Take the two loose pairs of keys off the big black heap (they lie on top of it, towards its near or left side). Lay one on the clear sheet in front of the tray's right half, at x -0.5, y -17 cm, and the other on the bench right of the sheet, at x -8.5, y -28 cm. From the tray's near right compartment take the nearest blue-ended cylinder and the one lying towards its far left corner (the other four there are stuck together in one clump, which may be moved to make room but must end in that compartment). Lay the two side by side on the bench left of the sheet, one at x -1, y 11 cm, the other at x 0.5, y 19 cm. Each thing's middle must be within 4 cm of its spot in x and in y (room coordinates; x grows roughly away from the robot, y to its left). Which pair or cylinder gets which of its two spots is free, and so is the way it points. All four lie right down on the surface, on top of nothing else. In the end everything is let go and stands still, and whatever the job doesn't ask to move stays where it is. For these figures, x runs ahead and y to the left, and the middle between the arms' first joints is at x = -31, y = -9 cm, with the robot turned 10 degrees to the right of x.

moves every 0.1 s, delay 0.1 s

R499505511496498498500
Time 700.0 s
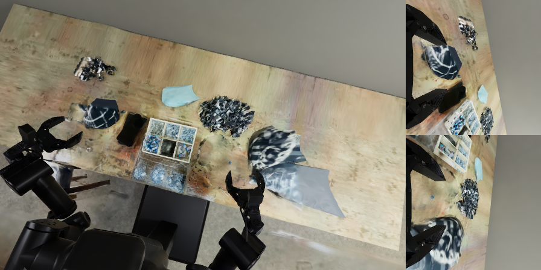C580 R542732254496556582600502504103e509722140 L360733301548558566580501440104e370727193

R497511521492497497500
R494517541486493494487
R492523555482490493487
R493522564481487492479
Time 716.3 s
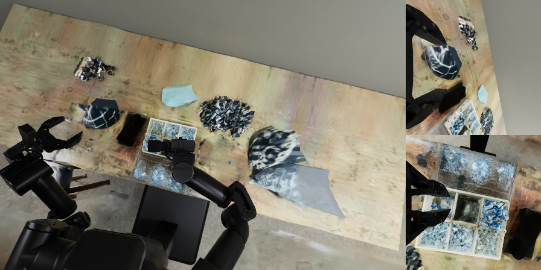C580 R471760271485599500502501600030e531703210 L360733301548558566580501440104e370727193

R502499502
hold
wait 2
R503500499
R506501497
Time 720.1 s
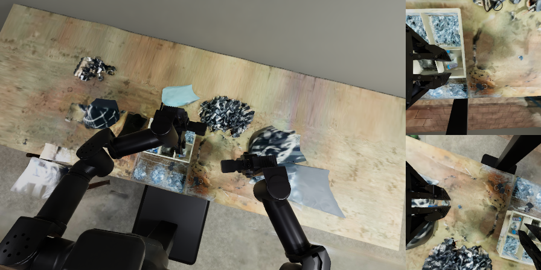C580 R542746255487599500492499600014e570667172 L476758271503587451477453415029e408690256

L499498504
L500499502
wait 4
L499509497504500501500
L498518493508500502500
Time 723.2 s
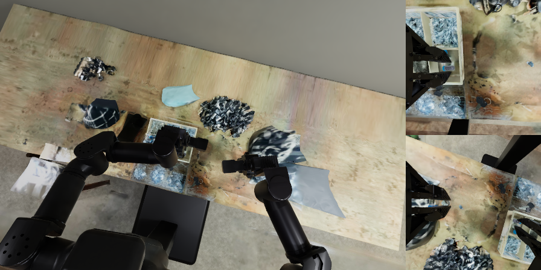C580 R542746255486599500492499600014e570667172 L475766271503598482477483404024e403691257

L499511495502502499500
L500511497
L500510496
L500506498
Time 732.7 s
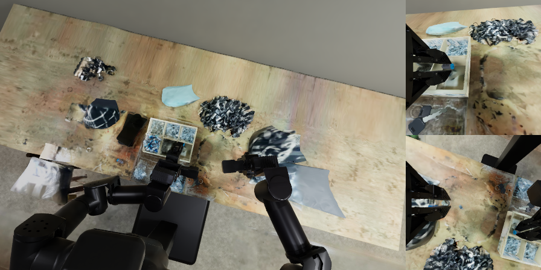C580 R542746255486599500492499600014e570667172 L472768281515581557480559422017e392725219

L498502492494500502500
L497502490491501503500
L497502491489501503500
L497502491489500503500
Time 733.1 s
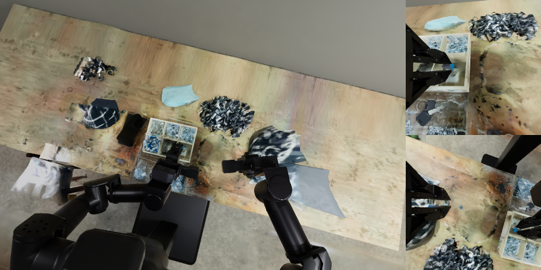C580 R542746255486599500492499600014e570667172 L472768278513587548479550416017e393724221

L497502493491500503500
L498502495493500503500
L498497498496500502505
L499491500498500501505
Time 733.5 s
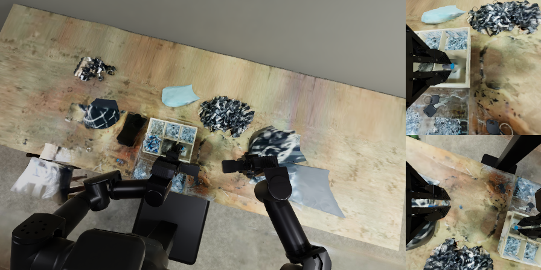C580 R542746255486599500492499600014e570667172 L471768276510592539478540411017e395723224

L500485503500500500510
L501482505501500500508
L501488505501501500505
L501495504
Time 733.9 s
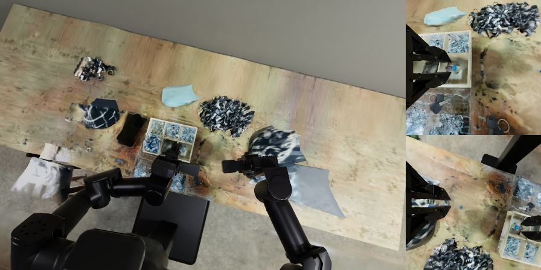C580 R542746255486599500492499600014e570667172 L471763276510592539477540411026e395722225

L500498503e499501497
L499499502e500502497
hold
hold
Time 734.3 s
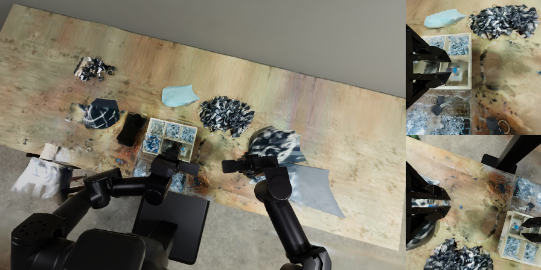C580 R542746255486599500492499600014e570667172 L471763276510592539477540411026e395722225

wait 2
L501503500494498497500
L502507500488497495500
L502508502486496494495
L503508502486497494495
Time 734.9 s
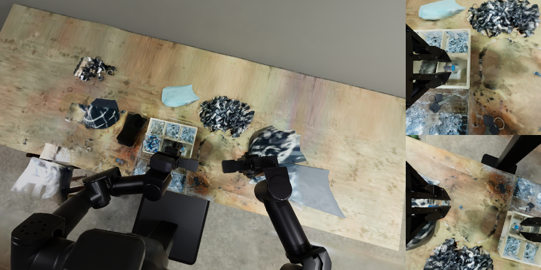C580 R542746255486599500492499600014e570667172 L472765276515596526482528406026e395721226

L502510503491498497500e499495511
L502513504497498499500e499495510
L500507506
L499502502
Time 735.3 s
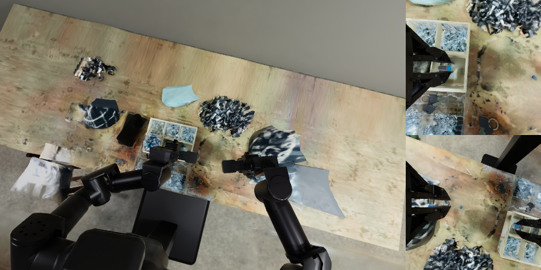C580 R542746255486599500492499600014e570667172 L473769277518597518485521403022e395720228

L498501501500500501494
L498501501500500501494
L498501501500500500495
L499501501e497497506
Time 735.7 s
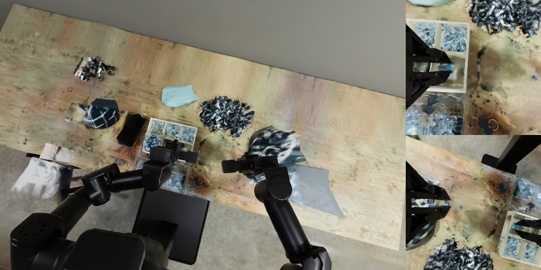C580 R542746255486599500492499600014e570667172 L473769277518597518485521404018e395720229

L499501501500500500482e498497506
L498501501500501501483
L498501501500500501486
L498501501500500501486
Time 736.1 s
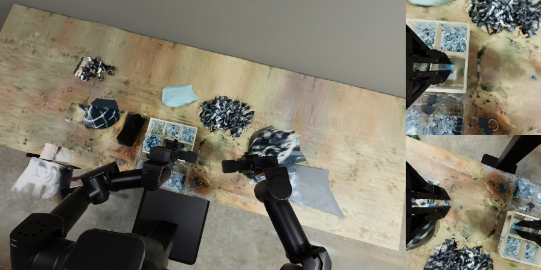C580 R542746255486599500492499600014e570667172 L473769277518597518484521404015e394719230

L498501501500500501486
L499494500
L500487499
L501475502496504500490
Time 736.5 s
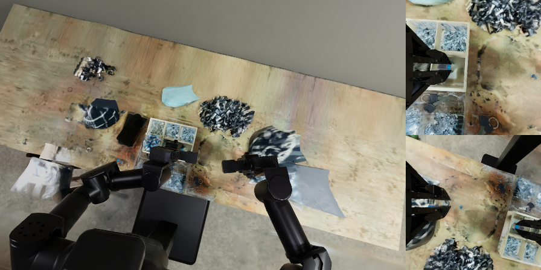C580 R542746255486599500492499600014e570667172 L473767276517597518484520403015e394717233

L501467502493509500490
L500467508495509500490e491468544
L499471509496508501490e492467541
L498481510500504501490
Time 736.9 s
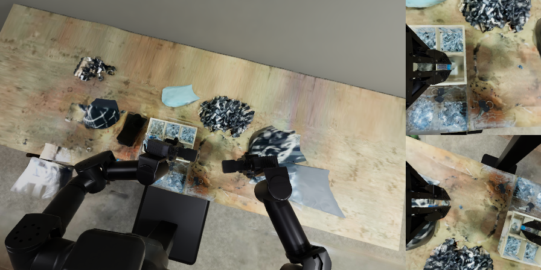C580 R542746255486599500492499600014e570667172 L473757274518598503472508404015e392711242

L500491508
hold
hold
hold
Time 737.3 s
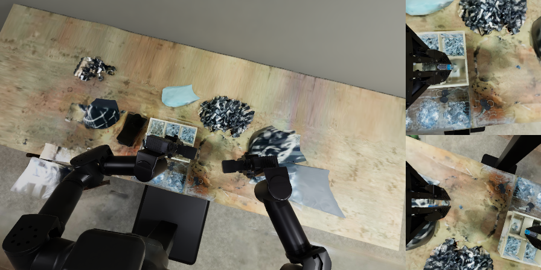C580 R542746255486599500492499600014e570667172 L473755276518598505471510405015e390708246

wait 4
L489499499
L479498498499501500490
R489500503 L461499496498502500490
R479500506 L448498495498503499490e442493501
R458500510500501501490 L437499495498503499490e432490496
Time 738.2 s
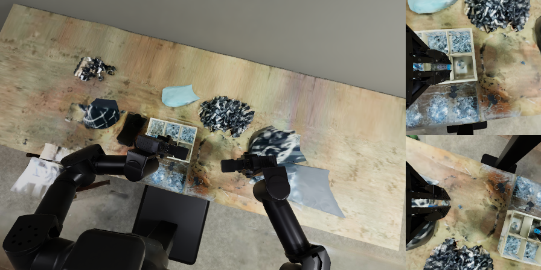C580 R539746256487599500493499600014e569669175 L461754274520598502468508406015e377706246

R446499513 L432498496499503500490
R435499515500501501490 L431499494499503501490
R432499517 L432501492498503501490
R430499516500501500490 L431503492498502502490e434474473
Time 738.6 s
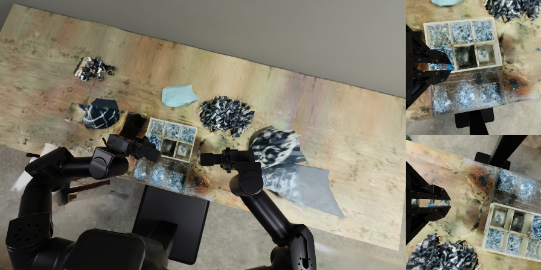C580 R516746261487599500497500600014e564676188 L435752271520598499463507408015e350700239

R431499516 L430504492498502503490e436465471
R430498516500501501490 L430503493499502504490
R431498516 L430504492499501504490
R440501514500501500490 L429506490499502504490
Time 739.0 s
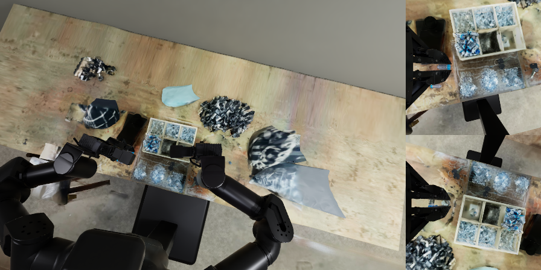C580 R488746267486599500500500600014e551683206 L410753268519598497459505409015e328684228

R448503513 L428506490499502505490
R464516509500501500490 L431511490498502506490
R478527505 L434516492498502506490
R491532500 L451525494499501506490
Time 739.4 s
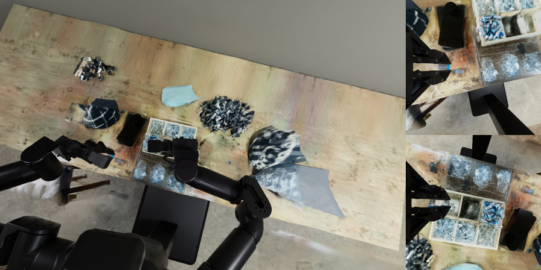C580 R473751271486599501502499600014e540688216 L386756265517598495456503410015e316658221

R496530498 L467531495499501505490
R499526499 L489528492
R499522498 L496521495
R499516499 L501515496
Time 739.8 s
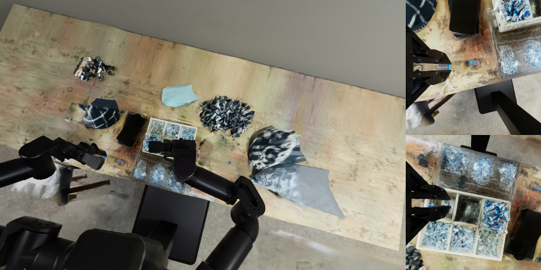C580 R472761271486599501502499600014e537692215 L377766265512599495455501410015e316653221

R499513499 L502512496
R499507500500500500514 L501507497499500500516
R499503500499500500508 L500503497499500500516
R499500500500499500506 L500501498499500500513
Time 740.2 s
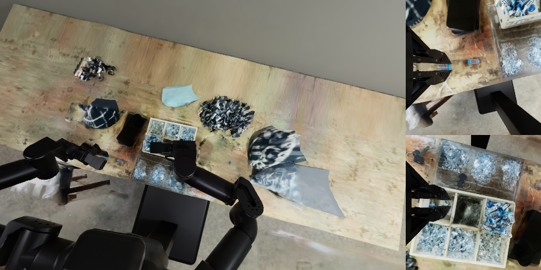C580 R472765271487599500502500600020e537694214 L378769264512599495456501410024e316657220

L500501498500500500506
hold
L500501498
L500501498
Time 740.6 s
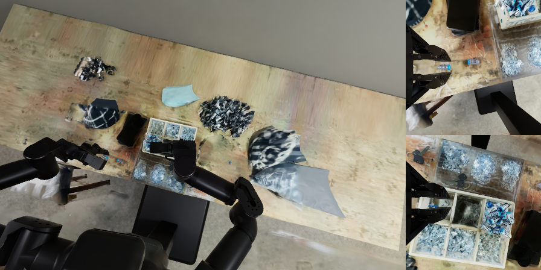C580 R472765271486599500502500600021e537694214 L378769264513599495456501410029e316656221

L500501498
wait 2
L500490498
L500479499
L497463502
L496452503
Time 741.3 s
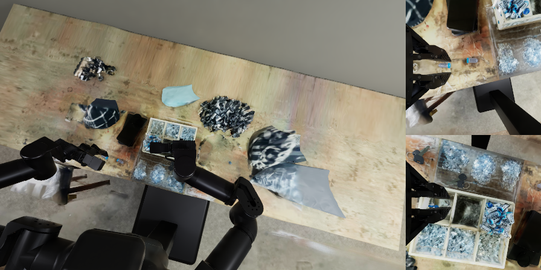C580 R472765271486599500502500600021e537694214 L379762262514599493456500410029e317647220

L487453501e512432495
L481458498e514434487
L478471496
L484480499
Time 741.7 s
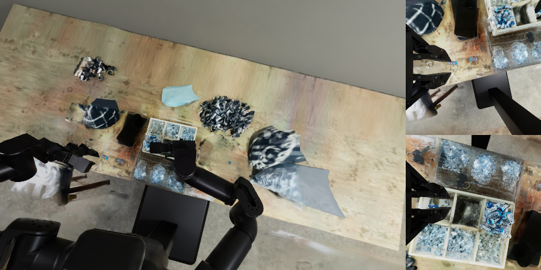C580 R472765271486599500502500600021e537694214 L373746260513599494455500411029e320627218

L492490500
L497496501
hold
hold
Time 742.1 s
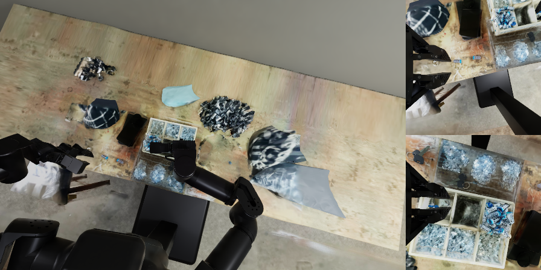C580 R472765271486599500502500600021e537694214 L371744260512599494456500410029e321622215

R500491500
R500482500
R505470500
R510462498
R522464493
